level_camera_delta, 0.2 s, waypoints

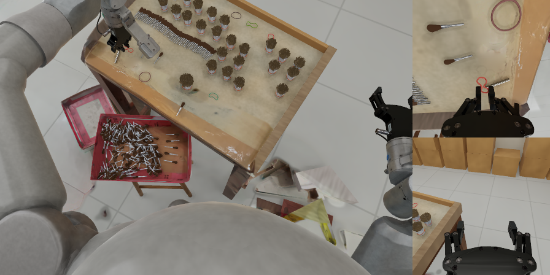R 438 593 297, 26 27 93, 96 -1 -27, 69. L -256 743 550, -13 99 11, -62 1 -78, 11. Camera 791, 0 95 32, 100 0 0

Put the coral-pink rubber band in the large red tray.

L499498499500500500495
